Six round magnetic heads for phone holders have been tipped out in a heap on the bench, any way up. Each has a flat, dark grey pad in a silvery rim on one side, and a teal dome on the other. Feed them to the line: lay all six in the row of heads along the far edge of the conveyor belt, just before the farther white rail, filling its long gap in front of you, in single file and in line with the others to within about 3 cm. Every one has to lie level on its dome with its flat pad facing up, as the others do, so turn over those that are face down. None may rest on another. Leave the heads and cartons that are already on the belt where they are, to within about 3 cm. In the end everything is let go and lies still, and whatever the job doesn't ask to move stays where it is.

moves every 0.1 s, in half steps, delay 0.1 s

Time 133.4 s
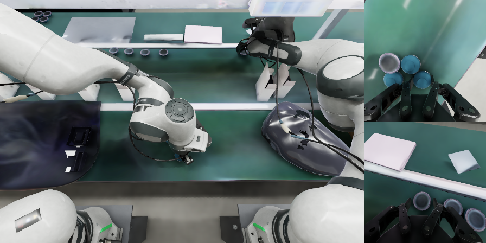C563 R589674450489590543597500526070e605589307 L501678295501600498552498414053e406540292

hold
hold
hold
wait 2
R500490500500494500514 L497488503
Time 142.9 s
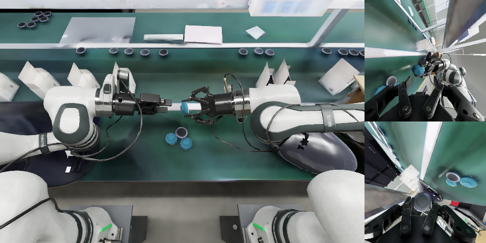C563 R503639329409541510521566428053e651573269 L492628323596527511528407479070e345587242

R528528579577438477490 L509534484522542518500
R528528579577438477490 L511538486523546519500
R525528579576438475490 L515540487525550521500e520468574
R523530577577438474490 L517540488527550521500e523460583
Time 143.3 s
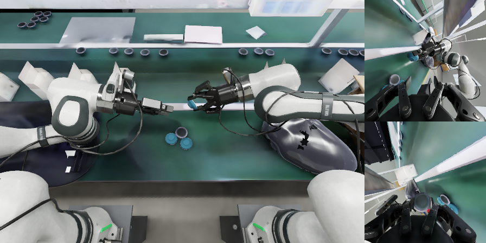C563 R510645339415553502550581468053e651575269 L493631320595532497529412463070e346586245

R519530576579440472490 L517542488527550521500
R518530575580440471490 L512544487527552523500
R520530572578440470490 L508544486526552525500
R522532570578442467490 L505546489526550525500
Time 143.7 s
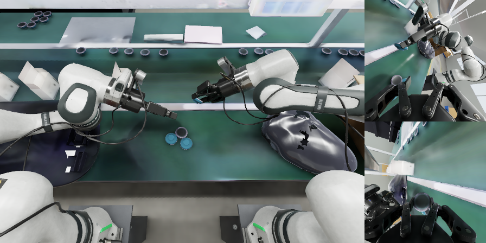C563 R516651349424565502565575516053e649575273 L496634316589540480524420445070e349583254

R527532570580444465490 L503548489529550525500
R530534570582444462490 L501550490529550525500e546444579
R532538568582444462490 L500552492530550526500e549442577
R530536570582444462490 L498552493532550527500
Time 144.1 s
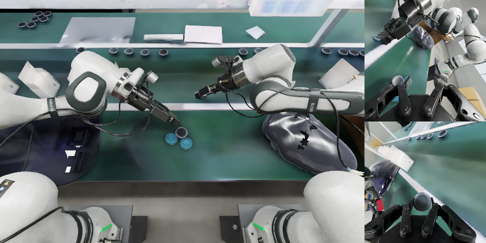C563 R521656357435575511565548560053e646573276 L499637313580550467514430430070e353579264

R530532576578452464490 L496552496533550529500
R530530581574458466490 L496552499535548530500
R532524594560478472490e456470544 L493552502535546530500
R532518605549494477490e457484545 L493550504536546532500
